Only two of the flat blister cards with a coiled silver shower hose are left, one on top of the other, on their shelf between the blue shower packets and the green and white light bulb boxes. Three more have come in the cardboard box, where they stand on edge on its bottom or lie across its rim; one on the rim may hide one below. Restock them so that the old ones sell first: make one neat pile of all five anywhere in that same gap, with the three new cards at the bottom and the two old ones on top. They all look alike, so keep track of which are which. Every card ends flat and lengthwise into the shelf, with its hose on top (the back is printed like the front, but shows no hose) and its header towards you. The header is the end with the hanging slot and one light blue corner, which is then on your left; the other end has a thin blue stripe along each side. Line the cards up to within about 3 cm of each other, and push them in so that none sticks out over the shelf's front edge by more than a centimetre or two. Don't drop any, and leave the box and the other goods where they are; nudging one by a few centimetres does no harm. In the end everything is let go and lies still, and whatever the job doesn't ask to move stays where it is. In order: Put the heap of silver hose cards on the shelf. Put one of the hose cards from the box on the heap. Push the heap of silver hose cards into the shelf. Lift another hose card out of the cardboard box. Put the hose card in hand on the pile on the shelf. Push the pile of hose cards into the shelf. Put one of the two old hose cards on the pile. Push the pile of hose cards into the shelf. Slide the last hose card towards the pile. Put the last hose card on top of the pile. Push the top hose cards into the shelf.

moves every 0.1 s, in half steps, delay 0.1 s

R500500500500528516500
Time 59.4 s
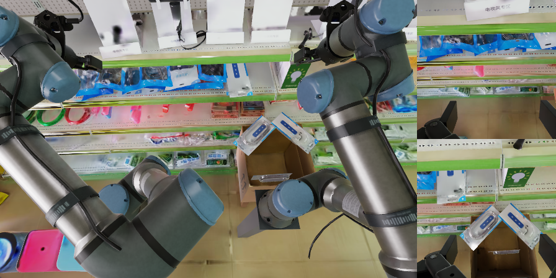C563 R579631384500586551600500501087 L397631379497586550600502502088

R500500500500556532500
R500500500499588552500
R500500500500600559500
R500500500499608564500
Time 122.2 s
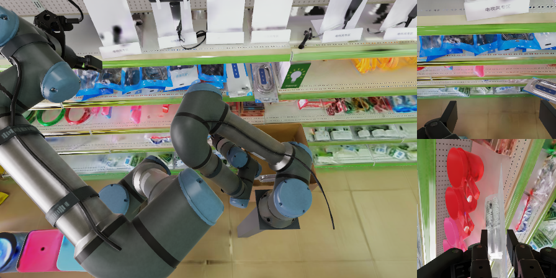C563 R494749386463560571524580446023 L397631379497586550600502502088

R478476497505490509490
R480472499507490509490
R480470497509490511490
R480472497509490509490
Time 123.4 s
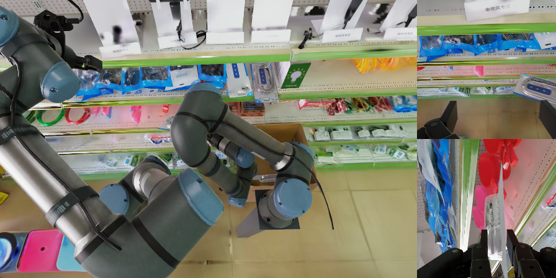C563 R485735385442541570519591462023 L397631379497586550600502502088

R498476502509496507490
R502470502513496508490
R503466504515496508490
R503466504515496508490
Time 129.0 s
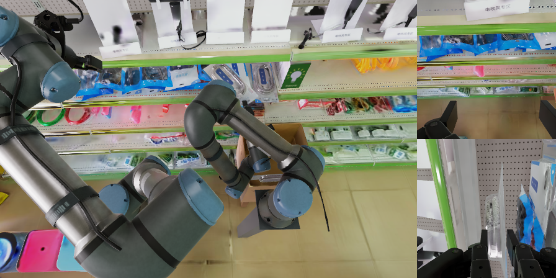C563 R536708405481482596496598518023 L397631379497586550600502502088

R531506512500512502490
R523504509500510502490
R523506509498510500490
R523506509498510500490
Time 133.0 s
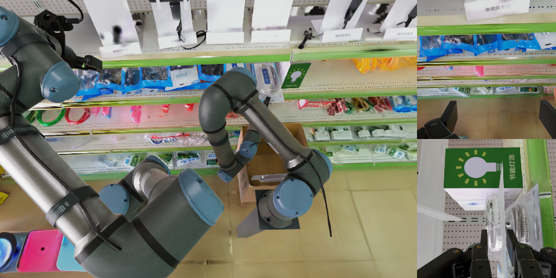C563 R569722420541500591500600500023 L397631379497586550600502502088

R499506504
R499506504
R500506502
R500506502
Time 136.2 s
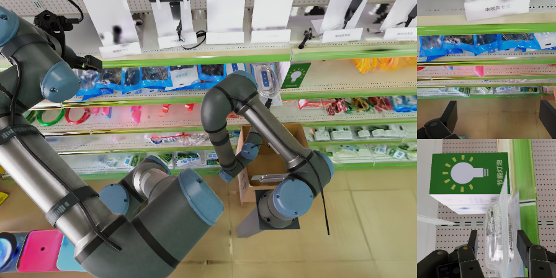C563 R573729421541500591500600500045 L397631379497586550600502502088

R505500523
R500500532
R499498534
R499498534
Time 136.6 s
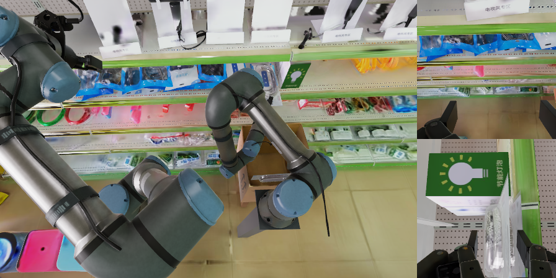C563 R575730425541500591501600500045 L397631379497586550600502502088

R497496534
R498496530
R498496530
R500498530
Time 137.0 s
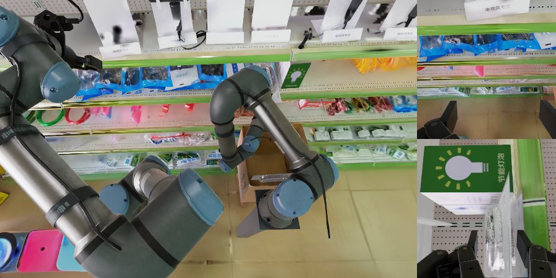C563 R574730431541500591501600500045 L397631379497586550600502502088

R500498532
R499498534
R497496534
R497496534
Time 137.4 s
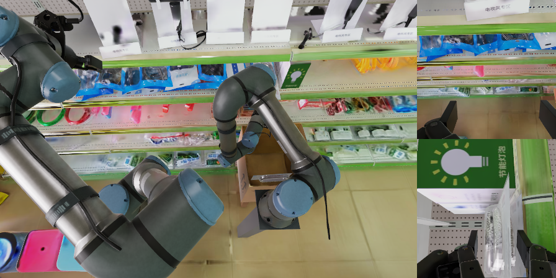C563 R574730437541500591501600500045 L397631379497586550600502502088

R498496530
R495498507
R490498485
R486498470
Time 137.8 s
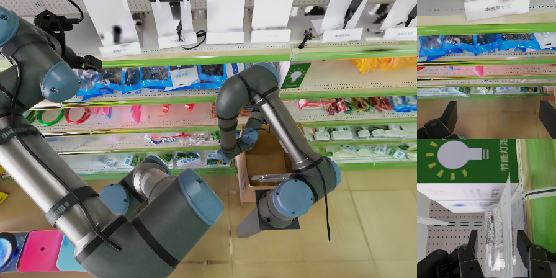C563 R574729440541500591500600500045 L397631379497586550600502502088

R486500470
R488500470
R488500470
R491500479
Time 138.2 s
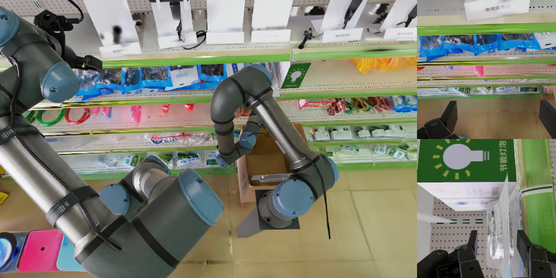C563 R571729435541500591500600500045 L397631379497586550600502502088

R491502479500500500506
R491502477500500500506
R488502470500500500505
R488500470
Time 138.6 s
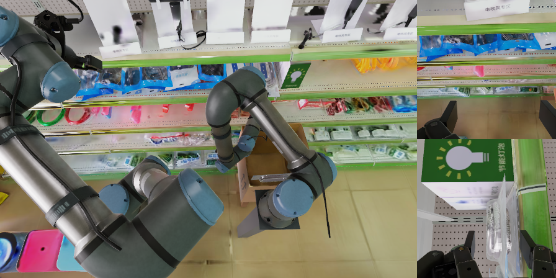C563 R569729431541500591500600500051 L397631379497586550600502502088

R486500470
R486500470
R489502474
R497512479496498499500
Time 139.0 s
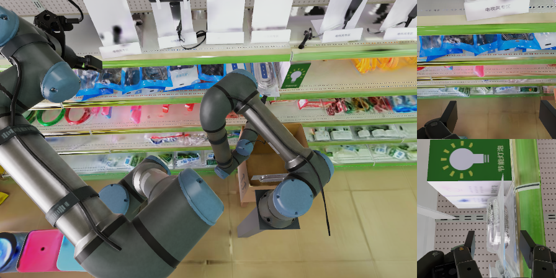C563 R567729426541500591500600500051 L397631379497586550600502502088

R504522484494496501500
R506528483492494501500
R506528483492494501500
R506528483490494501500
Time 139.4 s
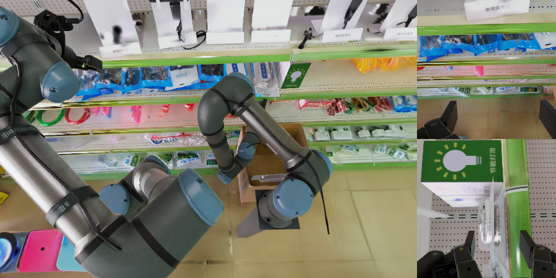C563 R567732422539503592499600497051 L397631379497586550600502502088

R506528485490496501500
R506528483492496501500
R504518488
R505520493494496501505
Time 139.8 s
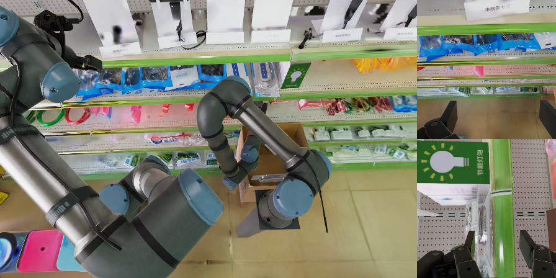C563 R568738419536509593499600491051 L397631379497586550600502502088

R507522495492496501505
R511530491488496500505
R513530492490496501500
R513532492490496501500
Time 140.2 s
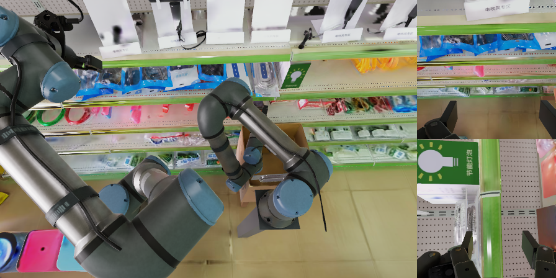C563 R569742417534514593499599485056 L397631379497586550600502502088

R513532494490494503500
R511530491490496503500
R511524493492496501500
R509524493492498501500
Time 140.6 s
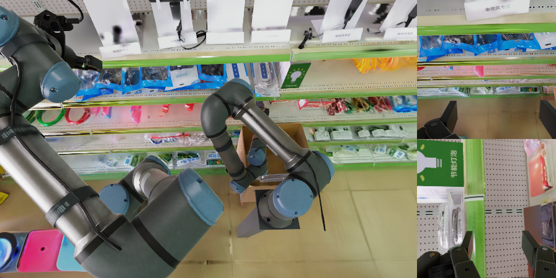C563 R571747416531520593498598480056 L397631379497586550600502502088

R511526493490496501500
R511532491488496502500
R513532492488496500500
R511530491490496503500
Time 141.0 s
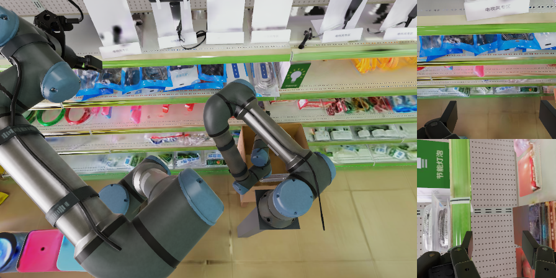C563 R573753415528527592498596473056 L397631379497586550600502502088

R511530491490496501500
R512530489490496503500
R509524493492498501500
R509524493492498501500
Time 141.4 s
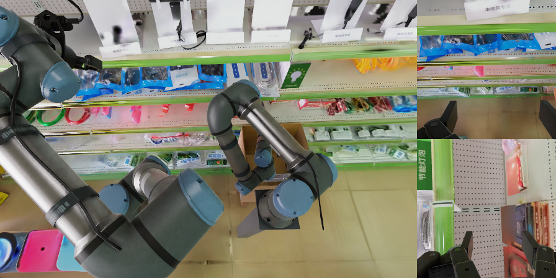C563 R575757413526532591498594467056 L397631379497586550600502502088

R509526493490498501500
R512530489488498502500
R512530489488498502500
R512530489490496503500
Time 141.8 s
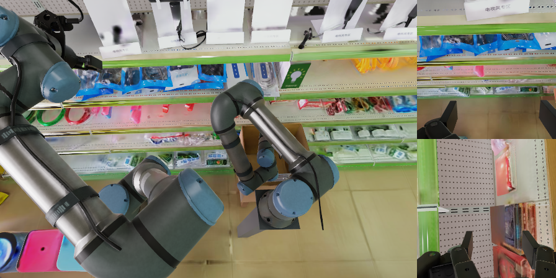C563 R577763412524539589497592460056 L397631379497586550600502502088

R512532489490496503500
R512530489490496503500
R507524493492498501500
R507524493492498501500
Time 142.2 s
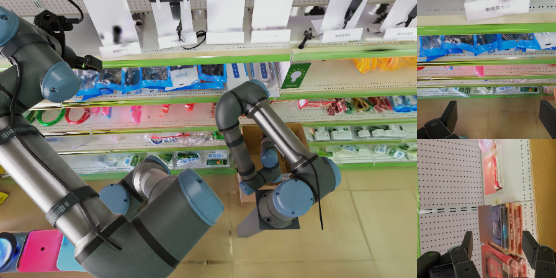C563 R579768410521546587497589454056 L397631379497586550600502502088

R507526491490498501500
R512530489490498501500
R512530489490498501500
R510530489490498501500
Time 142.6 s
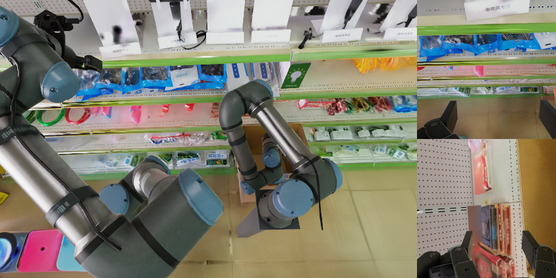C563 R580773408519551584497586449056 L397631379497586550600502502088

R510530489488498502500
R510532489488496502500
R509526491492498503500
R507524493492498501500
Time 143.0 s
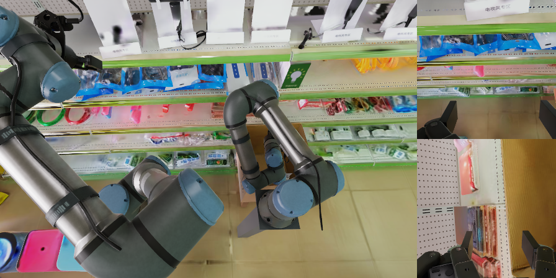C563 R582778406518557580497582443056 L397631379497586550600502502088

R507526491492498501500
R510530489490498501500
R510530489490498503500
R510530489490498503500
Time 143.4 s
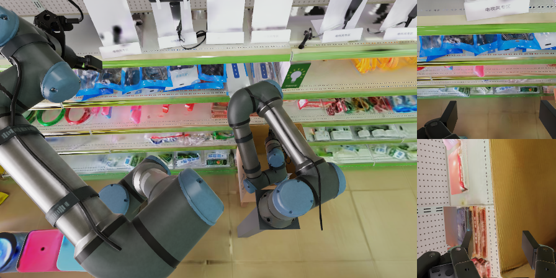C563 R584783404516562577497578438056 L397631379497586550600502502088

R510530489490498503500
R509530491490498501500
R509528491490498501500
R509528491490498501500
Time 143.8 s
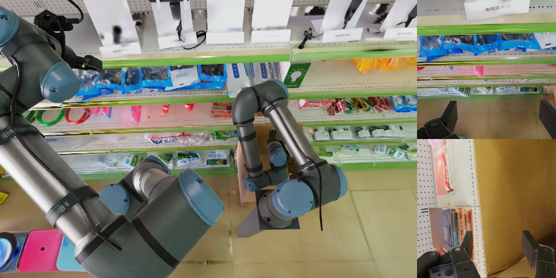C563 R585789402514567573497574432056 L397631379497586550600502502088

R510528489490498503500
R510528489490498503500
R509528491492498503500
R509528493492498501500
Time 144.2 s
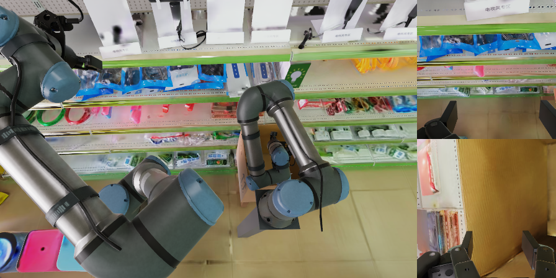C563 R587794400512572568497569428056 L397631379497586550600502502088

R509530491490498501500
R510530489490498503500
R507526491492498503500
R509524493492498503500
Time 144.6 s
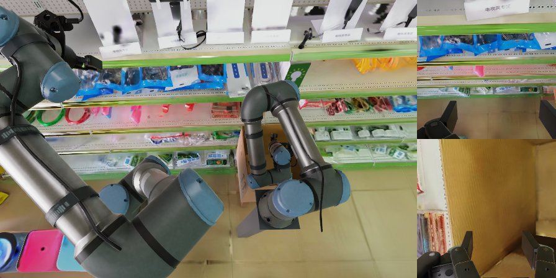C563 R589800398510577563497564423056 L397631379497586550600502502088

R510528489490498501500
R510530489490498501500
R507528491492498501500
R510530489490498503500
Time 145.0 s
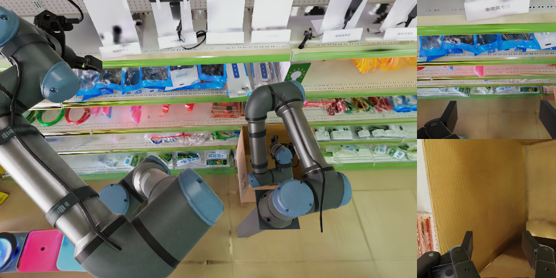C563 R590805396509581559498559419056 L397631379497586550600502502088

R512530489490498503500
R511530491490498503500
R509526493492498501500
R507526491492498501500
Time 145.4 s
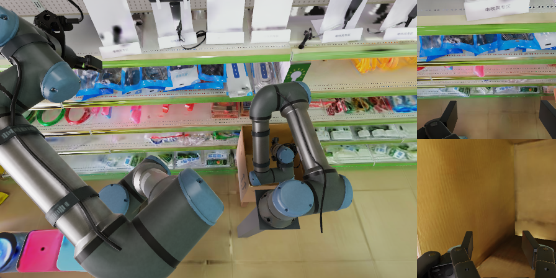C563 R592810393507585553498553415056 L397631379497586550600502502088

R507526491492498503500
R510530489490498503500
R510530489490498503500
R509528493490498501500
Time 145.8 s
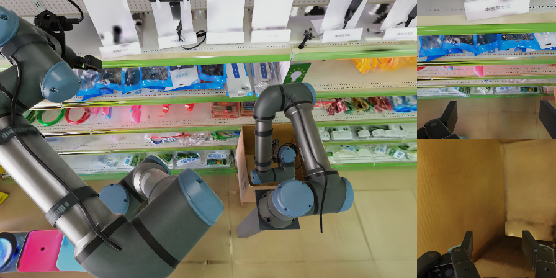C563 R594816391505588548498548412056 L397631379497586550600502502088

R509528493490498503500
R509528493490498503500
R509524493492500503500
R509524493492500501500
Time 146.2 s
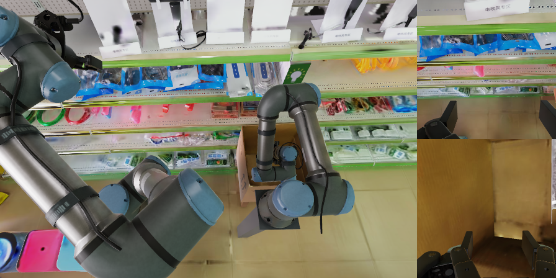C563 R595821389503591541498541409056 L397631379497586550600502502088

R509526491492498501500
R509530491490498503500
R510530489490498503500
R510530489490498503500
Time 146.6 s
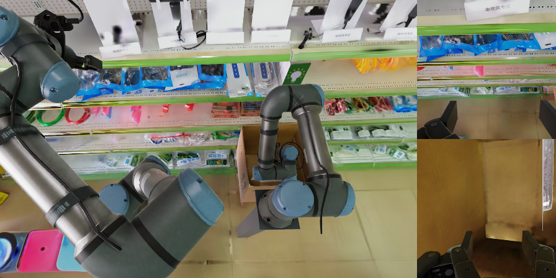C563 R597826387502593536499536407056 L397631379497586550600502502088

R509528491490498503500
R510530489490498503500
R509526491490498501500
R509526493492498501500
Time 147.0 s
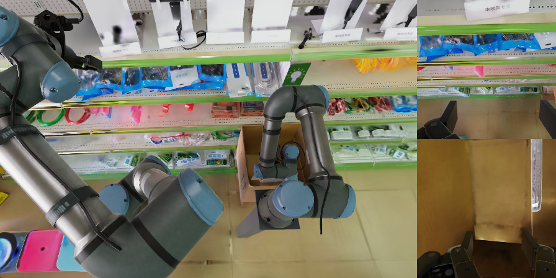C563 R599831385500596529499529404056 L397631379497586550600502502088

R509528491490498503500
R509528491490498503500
R510528489490498503500
R509528491490498503500
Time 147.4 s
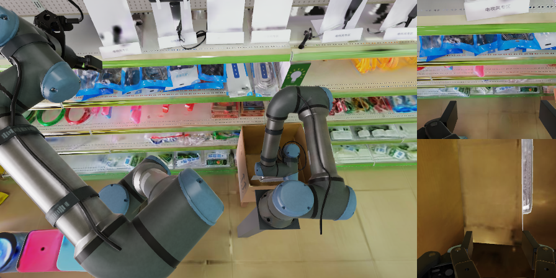C563 R600837383498597522500522403056 L397631379497586550600502502088

R510530489490498503500
R510530489490498503500
R509526491492498501500
R509526491492498501500
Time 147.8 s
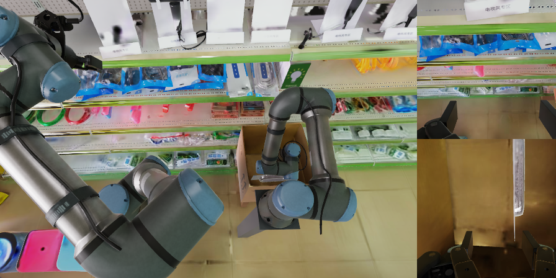C563 R602842381496599516501516401056 L397631379497586550600502502088

R508526489490498503500
R510530487490498503500
R510530487490498503500
R510530489490498503500
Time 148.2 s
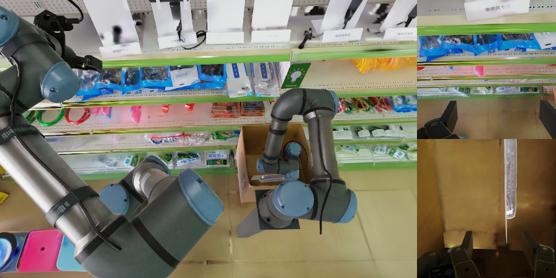C563 R603846379495599510502510401056 L397631379497586550600502502088

R510528489490498503500
R510526489490498503500
R509524491490498501500
R507522491492498501500
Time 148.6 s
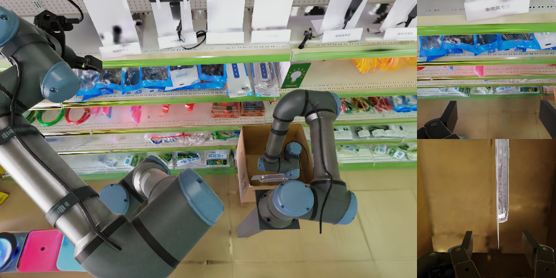C563 R605852377493600503503503400056 L397631379497586550600502502088

R507522493494498501500
R507520491494500501500
R505518495494500501500
R505516495494500501500
